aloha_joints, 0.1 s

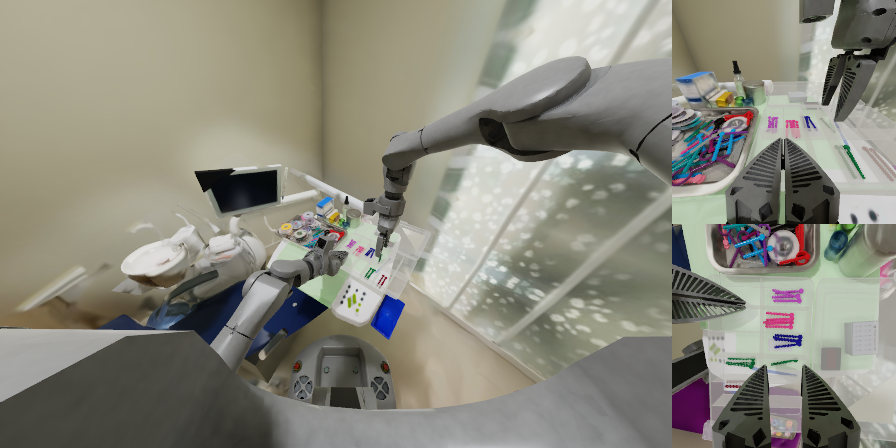R joints 20 -14 -135 -64 86 -55 34, 328 -154 57, 0 1 -100, 83 -55 -1, 60. L joints 92 14 17 -116 -3 41 -18, 323 -8 34, 72 -52 -47, -58 -81 1, 2. Base. Camera -222 25 586, 81 1 -59, 1 -100 0
[1.611, 0.237, 0.303, -2.022, -0.048, 0.713, -0.306, 0.02, 0.355, -0.243, -2.361, -1.122, 1.496, -0.960, 0.592, 0.50, 0.000, 0.000, 0.000]

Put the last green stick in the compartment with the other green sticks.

[1.611, 0.237, 0.303, -2.022, -0.048, 0.713, -0.306, 0.00, 0.350, -0.239, -2.367, -1.118, 1.482, -0.952, 0.595, 0.51, 0.000, 0.000, 0.000]
